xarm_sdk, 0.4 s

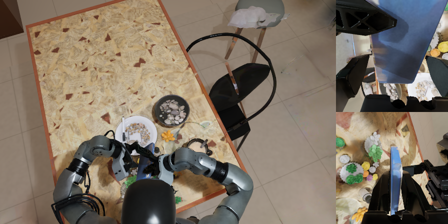R 203 41 202, -7 68 -73, 25 72 64, 12. L 247 57 182, -11 -74 -67, -19 67 -71, 81. Camera -2 -27 1080, 44 0 -90, -1 -100 0
right.set_servo_cartesian([203.5, 41.2, 202.1, 138.6, -13.0, 171.9])
right.set_gripper_position(128)
left.set_servo_cartesian([247.3, 57.2, 182.3, -133.1, -12.6, -177.3])
left.set_gripper_position(842)

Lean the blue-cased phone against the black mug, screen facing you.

right.set_servo_cartesian([206.4, 33.3, 208.0, 145.2, -15.0, 166.8])
right.set_gripper_position(0)
left.set_servo_cartesian([251.4, 82.2, 204.9, -132.8, -12.6, -177.1])
left.set_gripper_position(850)
